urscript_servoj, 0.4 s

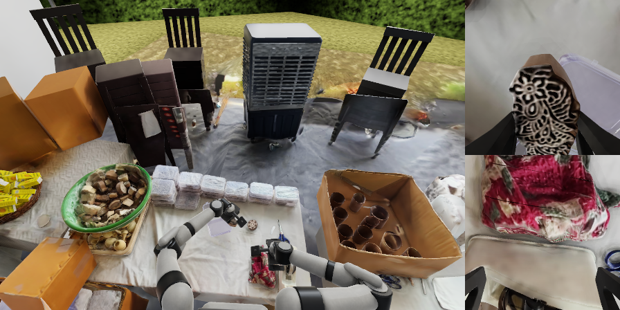R joints -54 72 -75 -142 -6 58 -58, 297 -166 135, -2 2 -100, 100 3 -2, 89. L joints -49 21 -55 -77 -36 -1 -79, 521 45 78, 2 -2 -100, -74 67 -3, 43. Camera -74 -3 1226, 69 3 -73, 4 -100 -1
servoj([-0.9443, 1.2572, -1.3045, -2.4854, -0.1081, 1.0077, -1.0209]) # right
rq_move(3) # right
servoj([-0.8546, 0.3734, -0.9560, -1.3513, -0.6292, -0.0212, -1.3751]) # left
rq_move(133) # left

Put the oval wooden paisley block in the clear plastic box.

servoj([-0.9443, 1.2588, -1.3005, -2.4796, -0.1076, 1.0001, -1.0240]) # right
servoj([-0.8592, 0.4928, -1.0244, -1.4545, -0.5324, 0.1795, -1.3372]) # left
rq_move(149) # left
